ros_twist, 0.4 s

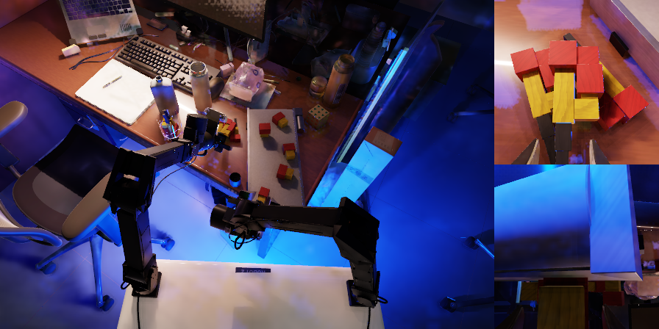R 249 -18 67, 75 -27 -61, 34 94 0, 51. L 489 139 40, 67 -35 -65, -45 -89 2, 34. Camera -137 27 897, 52 1 -86, 4 -100 1

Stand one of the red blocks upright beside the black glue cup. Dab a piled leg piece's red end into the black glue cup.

right_twist: {linear: {x: 0.009, y: -0.005, z: -0.008}, angular: {x: -0.02, y: 0.01, z: 0.03}}
right_gripper: {position: 0.016}
left_twist: {linear: {x: 0.007, y: -0.003, z: -0.009}, angular: {x: 0.00, y: 0.00, z: -0.01}}
left_gripper: {position: 0.000}
